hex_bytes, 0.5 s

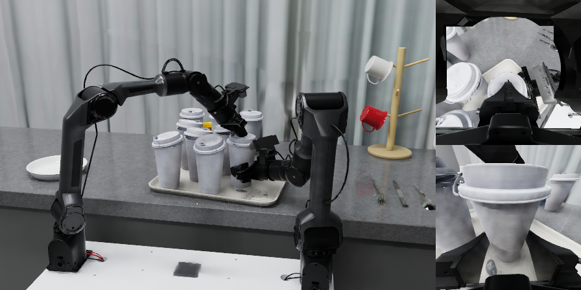R 76 457 1232, -62 23 75, 77 0 64, 68. L 69 349 1235, 60 72 35, 51 0 -86, 0. Camera 513, 0 30 95, 100 0 0

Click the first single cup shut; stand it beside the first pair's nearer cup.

8478047F07FC82D7E75DF8EB8005837FE98C818FFD
